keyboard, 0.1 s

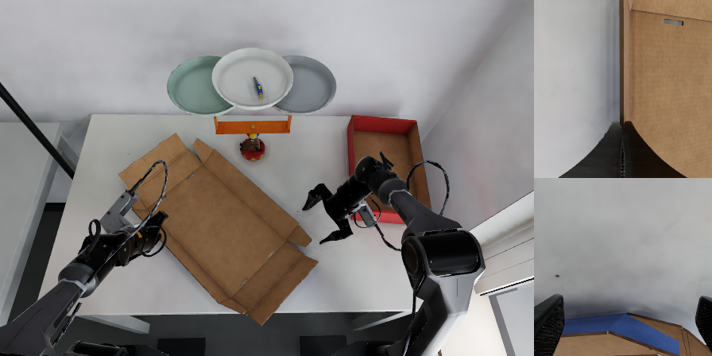R 152 810 316, -49 85 -19, 42 4 -91, 93. L -242 793 275, 10 90 43, 64 -39 67, 3. Camera 850, 3 87 48, 100 -3 0

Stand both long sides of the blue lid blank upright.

R> a2 r1 s1 L> d2 r1 w1 k2 j1 x3
